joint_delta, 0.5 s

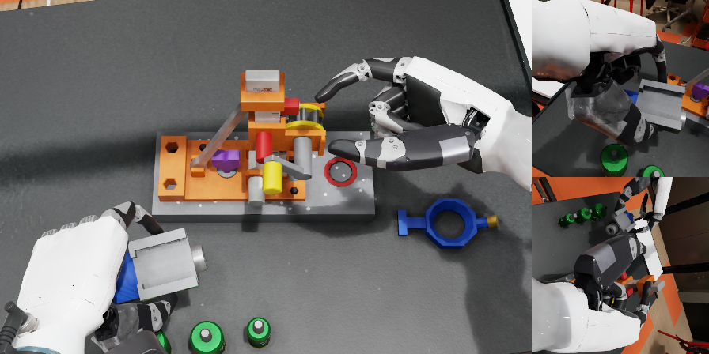R joints -28 -27 -8 3 13 30 49, 355 -52 240, -4 100 -4, 98 3 -20, 44, tips 11 76 185, 0 135 184, -11 82 116, -28 85 117, -46 87 119. L joints -14 69 -33 -43 -11 44 11, 291 100 131, 22 -53 -82, -98 -10 -20, 51, tips 6 -68 187, -4 -137 182, -16 -83 118, -33 -83 117, -51 -87 118. Camera 94 36 769, 39 -5 -92, -14 -99 0

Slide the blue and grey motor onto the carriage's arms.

R459467521597584579669515t500497500i500503500 L570617551648582042474450i500500500
